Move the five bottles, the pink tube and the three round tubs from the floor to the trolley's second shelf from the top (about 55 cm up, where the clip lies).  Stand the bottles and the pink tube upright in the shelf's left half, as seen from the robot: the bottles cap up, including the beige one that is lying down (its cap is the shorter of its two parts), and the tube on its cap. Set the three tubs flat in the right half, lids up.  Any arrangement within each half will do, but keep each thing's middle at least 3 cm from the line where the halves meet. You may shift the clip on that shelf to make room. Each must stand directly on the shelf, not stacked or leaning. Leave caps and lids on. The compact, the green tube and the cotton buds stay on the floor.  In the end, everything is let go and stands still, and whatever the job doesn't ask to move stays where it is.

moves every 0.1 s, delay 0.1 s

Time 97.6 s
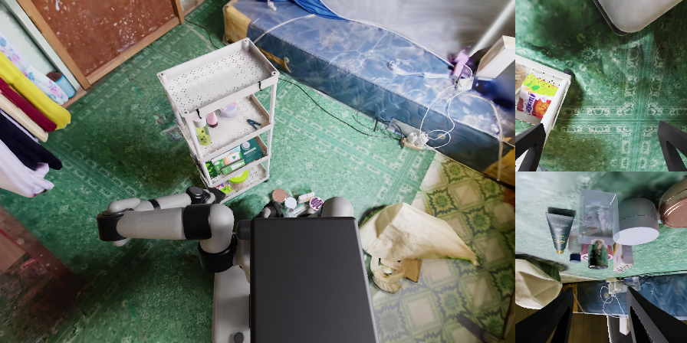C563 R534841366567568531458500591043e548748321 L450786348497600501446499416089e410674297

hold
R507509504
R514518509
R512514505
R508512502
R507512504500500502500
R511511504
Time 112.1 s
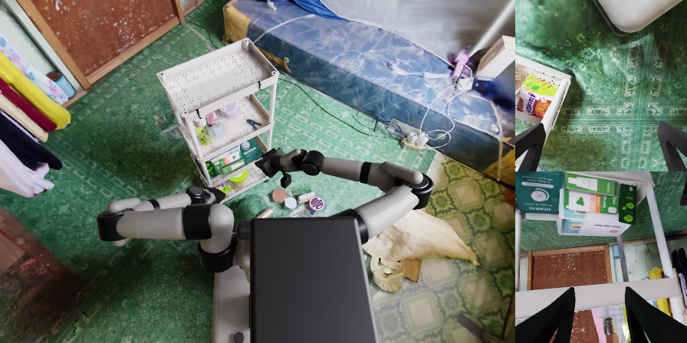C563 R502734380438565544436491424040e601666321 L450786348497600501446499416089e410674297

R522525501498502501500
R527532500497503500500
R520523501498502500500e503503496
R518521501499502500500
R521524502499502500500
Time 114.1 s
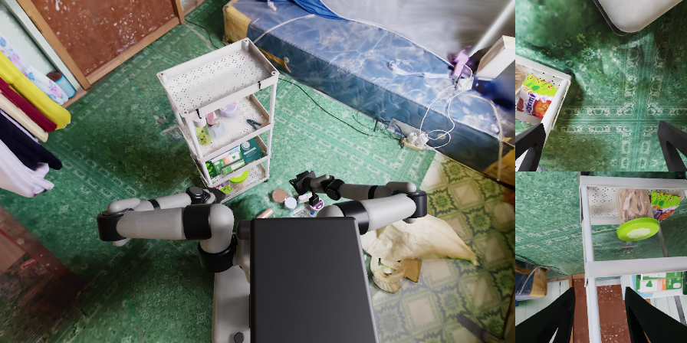C563 R540782383451570552422492437040e607683319 L450786348497600501446499416089e410674297

R519527495500505498500
R522533493500506498500
R516525494500504499500
R515525493499504499500
R517528494500505498500
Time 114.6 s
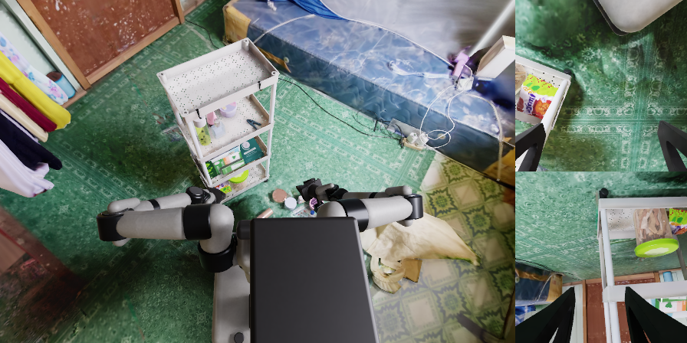C563 R549794381457571556418494444040e607690319 L450786348497600501446499416089e410674297

R521533493500507498500
R514525492500505499500
R513523493500505499500
R516526494501506499500e495515504
R521532491501508498500e494519504
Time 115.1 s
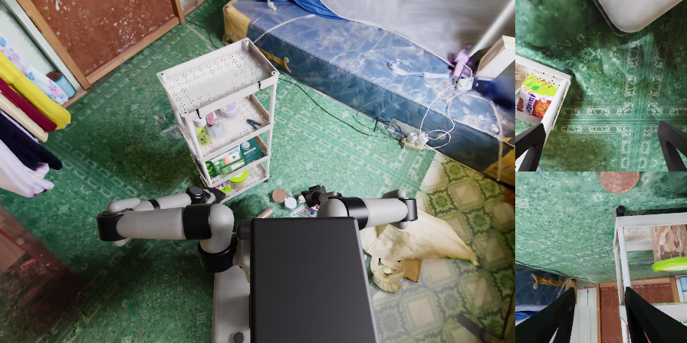C563 R558806380464571560413497451040e607697319 L450786348497600501446499416089e410674297

R513526489499506499500
R511524490499507500500
R515528490500509499500
R519534488500511498500
R511526487499507500500
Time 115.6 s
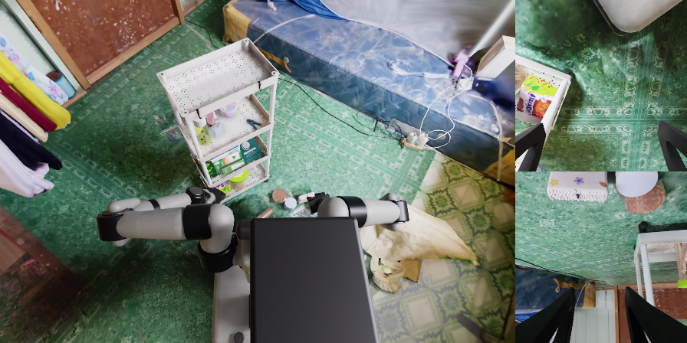C563 R566819377474571565407500462040e605706319 L450786348497600501446499416089e410674297

R508525487499508501500
R512528490501511500500
R512529488500511499500
R506529481498510501500
R504524487500510501500
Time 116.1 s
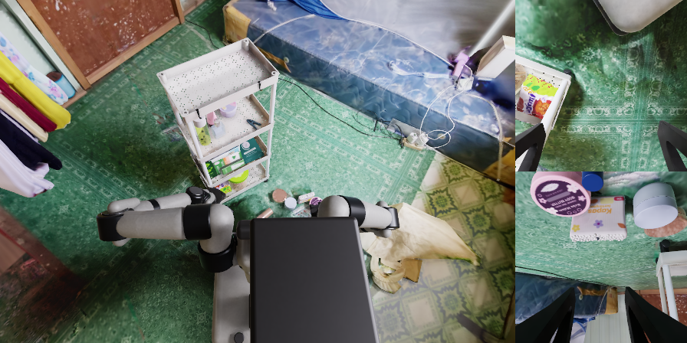C563 R572832371484571568403500477040e602717317 L450786348497600501446499416089e410674297

R505519491501509500500
R503515491500507500500
R503513492499506501500
R504510495500506500500
R502509495500505500500
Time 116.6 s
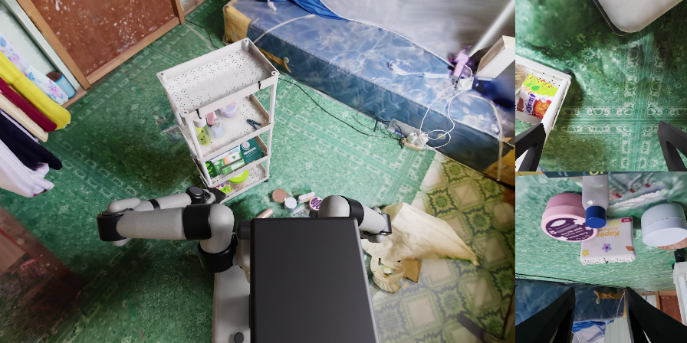C563 R573840368492571570401500488040e599725315 L450786348497600501446499416089e410674297

R501508495500504500500
R503507496500504500500
R504507496500504500500
R503507496500504500500
R502507495500504500500
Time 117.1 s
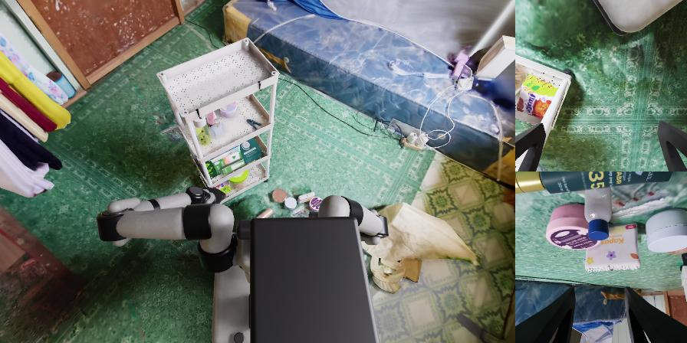C563 R574843367495570571400500493040e598728314 L450786348497600501446499416089e410674297

R502504497
R502502498
R503501499
R503501499
R503501499
R502501499
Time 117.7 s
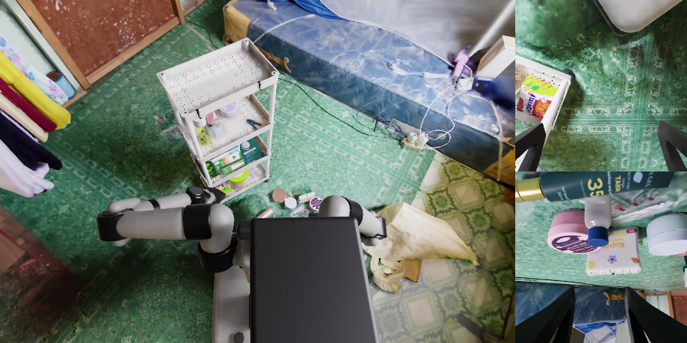C563 R574844366496570571400500495040e597729313 L450786348497600501446499416089e410674297

R502501499
hold
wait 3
R500507503
R499515506
R496518506
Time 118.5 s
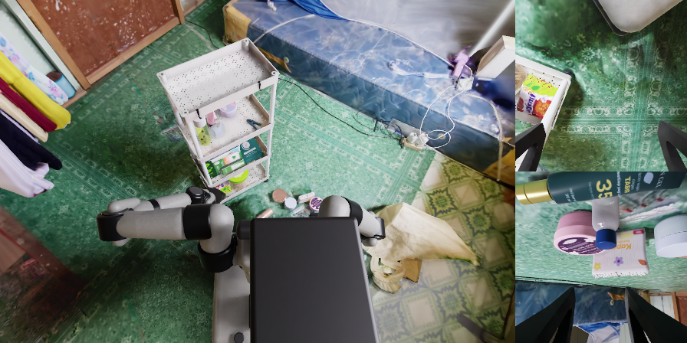C563 R576846368499570572400501498040e596731313 L450786348497600501446499416089e410674297

R492518504
R493517503
R494516503
R494515502
R493513501
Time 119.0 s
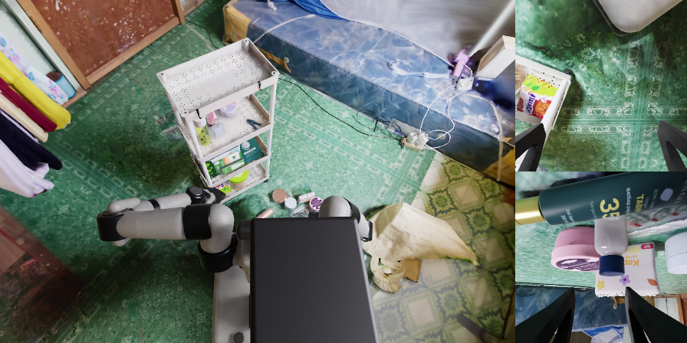C563 R576854371500570571400501499040e589739314 L450786348497600501446499416089e410674297

R493509500
R493507500
R494507500
R494507500
R493505500
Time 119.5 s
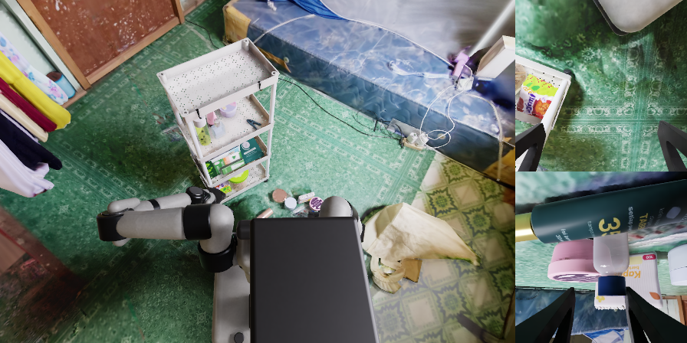C563 R576858372500570571400501499040e583743314 L450786348497600501446499416089e410674297

R494505500
R496506501
R495507500
R493505499
R493503498
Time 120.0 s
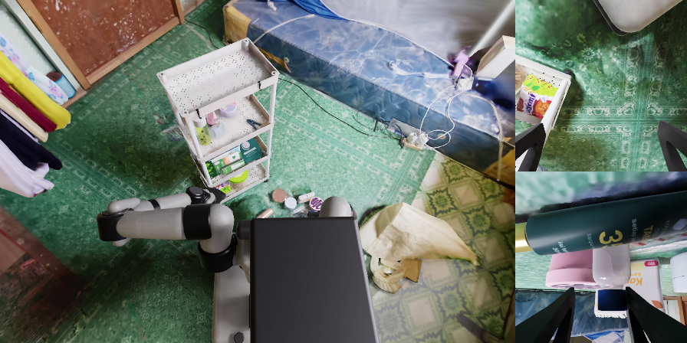C563 R576860373500570571400501499040e579745315 L450786348497600501446499416089e410674297

R495501498
R497500499
R497500499
R497501499
R497500499
hold
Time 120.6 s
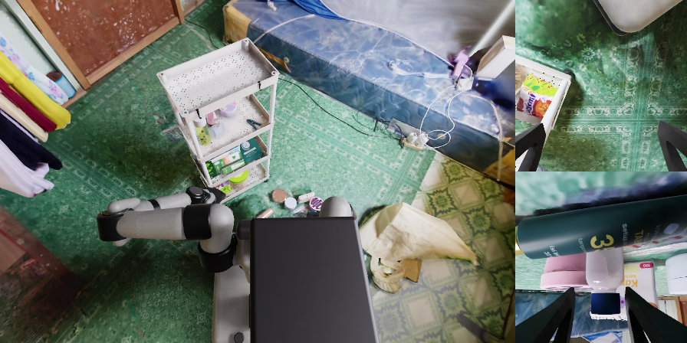C563 R575861373499570571400500498040e579746315 L450786348497600501446499416089e410674297

hold
hold
R504498503500501499482
R509496505500502498482
R509497505501503498480
R508498503501503498490
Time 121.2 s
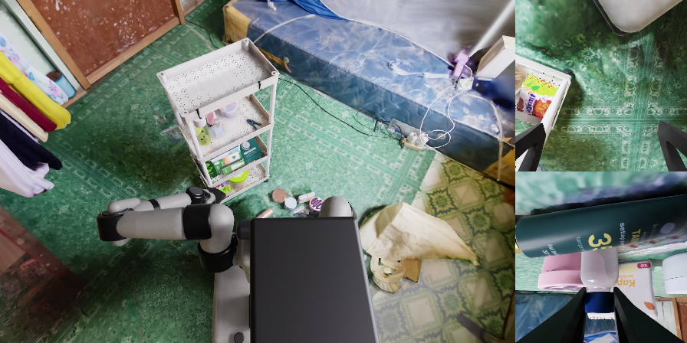C563 R575861373498571571400500497021e579745315 L450786348497600501446499416089e410674297

R506499502501502499492
R506499502500502499492
R506499502500502499492
R505496502501502499481
R505493502
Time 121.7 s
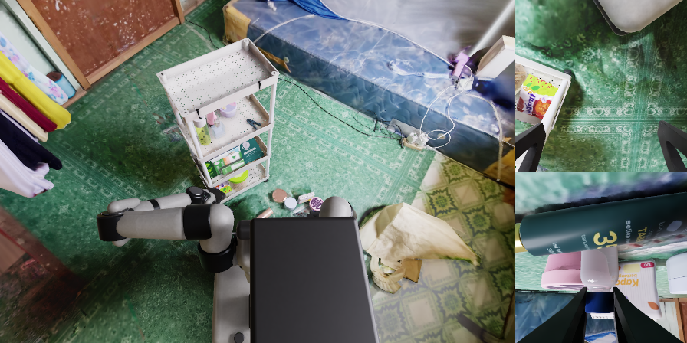C563 R575860373499571571400501498020e580745315 L450786348497600501446499416089e410674297

R504492502
R506491503
R506490502
R506490502
R506490502
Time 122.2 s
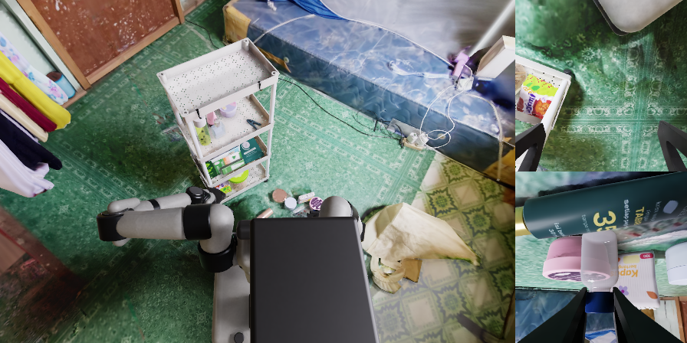C563 R575857373499571571400501498020e585741315 L450786348497600501446499416089e410674297

R506489502
R505488505500500499490
R504488509500499499490
R503486512500498499490
R502486512
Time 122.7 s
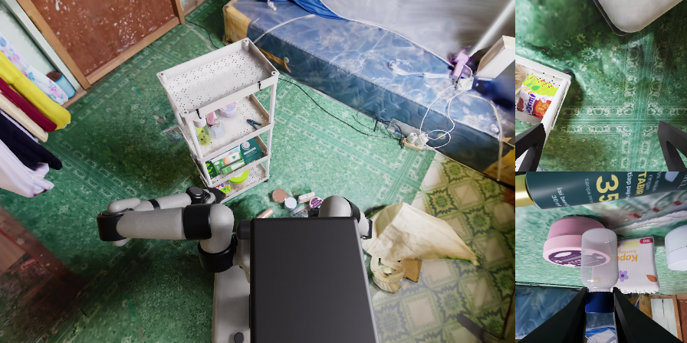C563 R575852375498570571400501496020e589737316 L450786348497600501446499416089e410674297

R502485511499498500490
R502484511499498500490
R500479514500497500490
R497475516500496500490
R491469518499495500490
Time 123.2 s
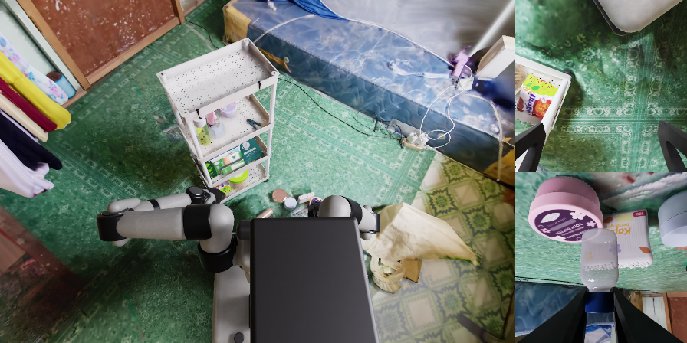C563 R573843380493571570401500490020e594729319 L450786348497600501446499416089e410674297

R488464520499495500490
R482458523499494500490
R478454523499493500490
R473452522499493500490
R471451520499493500490
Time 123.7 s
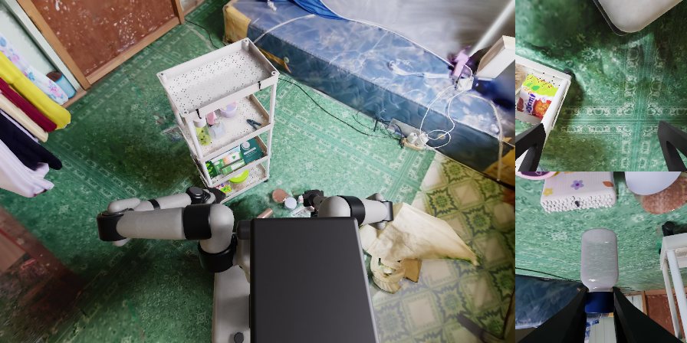C563 R561825388483573566403498477020e599714324 L450786348497600501446499416089e410674297

R467452516499493500490
R466453514499493500490
R465454511499493500490
R465454510500494500490
R465454507500494499490
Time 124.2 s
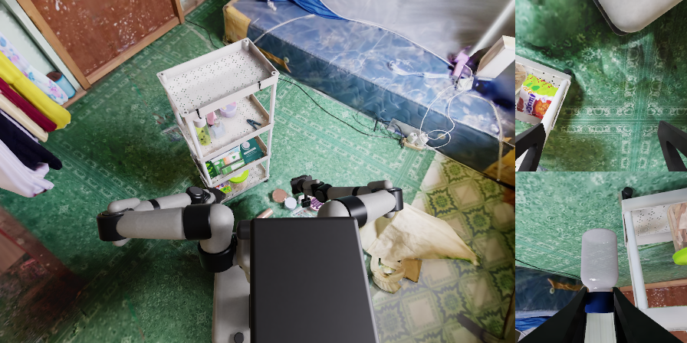C563 R542801394473575561407495464020e600698328 L450786348497600501446499416089e410674297

R464455505499494499490
R463454503499493500490
R462454503500493500490
R459453502501493500490
R458453501501493500490
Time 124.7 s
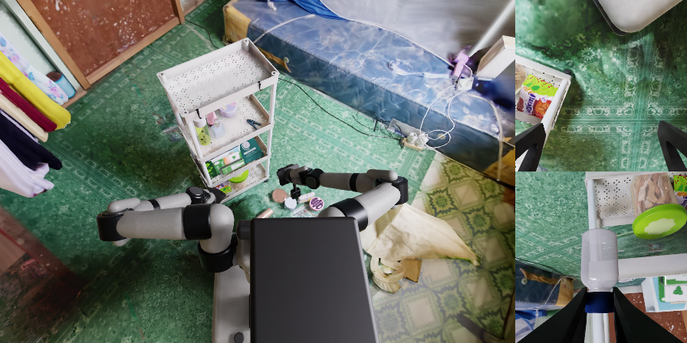C563 R523779393466576556412495453020e598686331 L450786348497600501446499416089e410674297

R459454498501492500490
R459454497501492499490
R459454495501492499490
R458454494502492500490
R459454492502492500490
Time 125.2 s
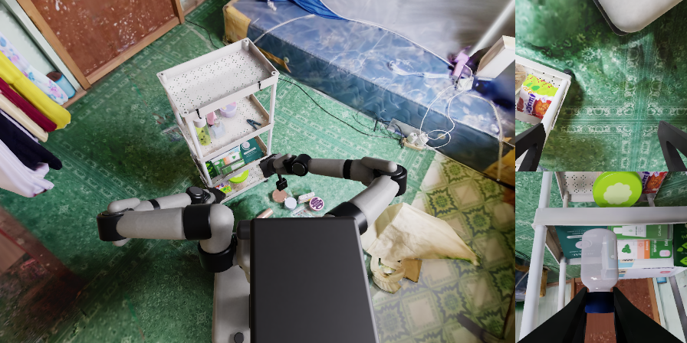C563 R503757391459576551419496442020e593676334 L450786348497600501446499416089e410674297

R459455490502492500490
R458454490503492500490
R459455489503492500490
R460456488503492500490
R460456488503492500490
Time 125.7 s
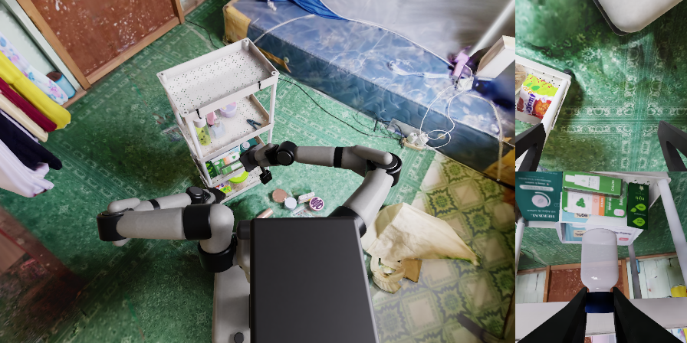C563 R483734385452574548427497431020e585667337 L450786348497600501446499416089e410674297

R460457488503492500490e480488509
R461458489503493500490e479489509
R468467492503495501490
R474472493503496500490
R486485496
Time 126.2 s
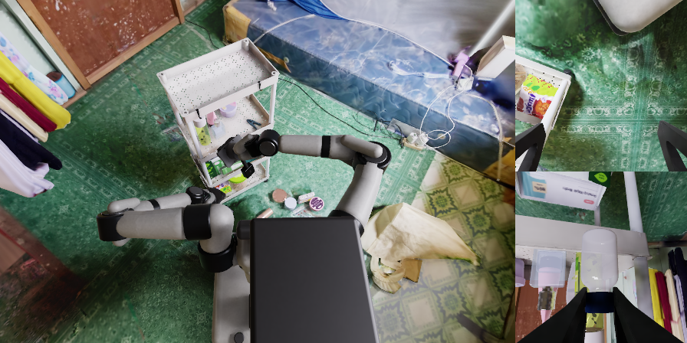C563 R465714379445571545436499423020e576661341 L450786348497600501446499416089e410674297

R495494499
hold
R501502501
R501501501
R501501501
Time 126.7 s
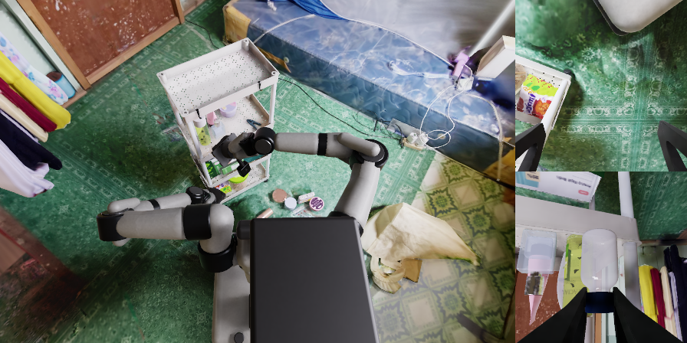C563 R462711378444570545437501422020e573660341 L450786348497600501446499416089e410674297

hold
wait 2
R494501505498499500490
R489501511496498500490
R484500520
R481500524500499501490
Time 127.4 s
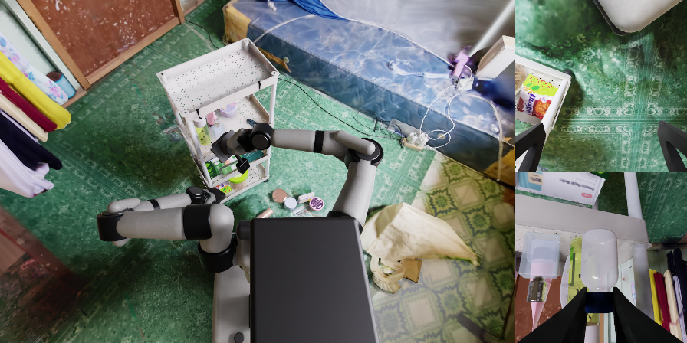C563 R461712383446572543437499422020e570661343 L450786348497600501446499416089e410674297

R482501522
R484499517
R489504509
R493511504
R496516500
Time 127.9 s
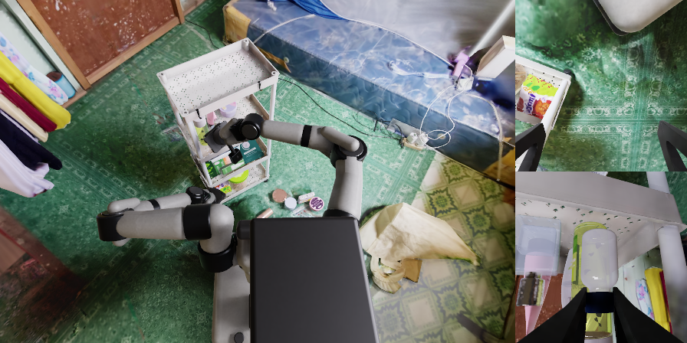C563 R454714392446572543437500423020e562664347 L450786348497600501446499416089e410674297

R497515499
R498511499
R497508498
R497505498
R497504499
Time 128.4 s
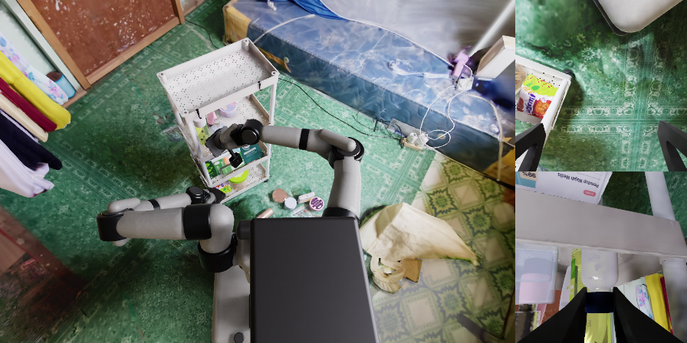C563 R454721392446572543437499423020e562668348 L450786348497600501446499416089e410674297

R498504500
R499505500
R499505500500500500490
R499504500
R499504499
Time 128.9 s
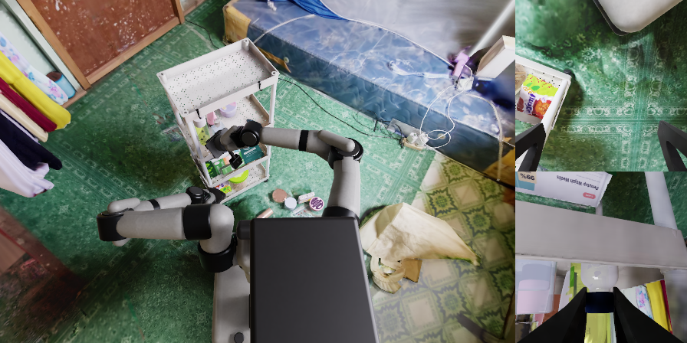C563 R454723392446572543437499423020e562669348 L450786348497600501446499416089e410674297

R500504499
R500504499
R500504499
R500504499
R500504499
R500504499
R501503499
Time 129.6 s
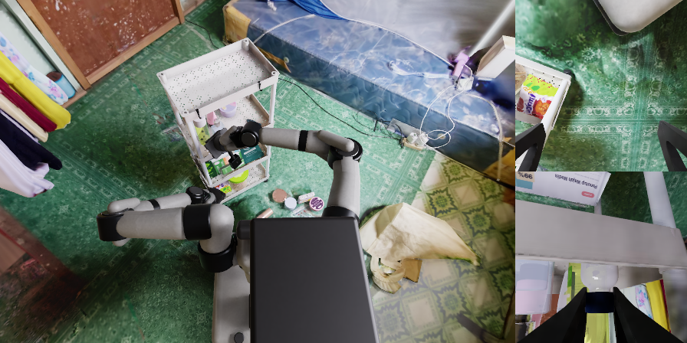C563 R453723392446572543437499423020e562669349 L450786348497600501446499416089e410674297

R501503499500500500523
R501503499500500500523
R501503500500500500519
R499494502
R498493502
R499496500
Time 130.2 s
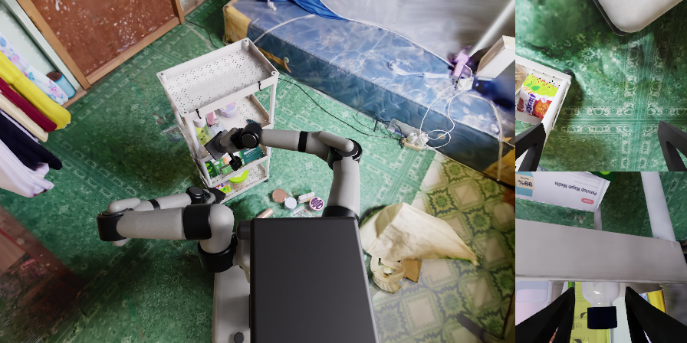C563 R454726391446573543437498423041e562670349 L450786348497600501446499416089e410674297

R500497501
R499498501
hold
hold
hold
